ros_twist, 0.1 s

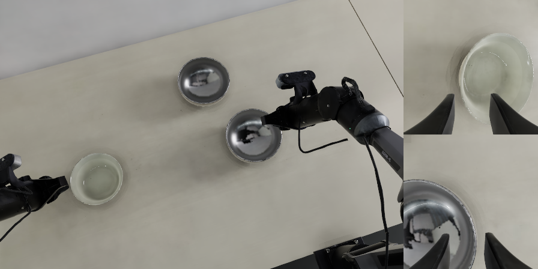R 349 -265 103, 30 18 -94, -9 -97 -22, 29. L 354 275 106, 26 -44 -86, -2 -89 45, 30. Camera 110 16 884, 32 -10 -94, -31 -95 0

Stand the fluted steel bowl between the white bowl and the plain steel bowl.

right_twist: {linear: {x: 0.137, y: 0.042, z: 0.037}, angular: {x: 0.02, y: 0.03, z: -0.10}}
right_gripper: {position: 0.040}
left_twist: {linear: {x: 0.000, y: 0.000, z: 0.000}, angular: {x: 0.00, y: 0.00, z: 0.00}}
left_gripper: {position: 0.030}
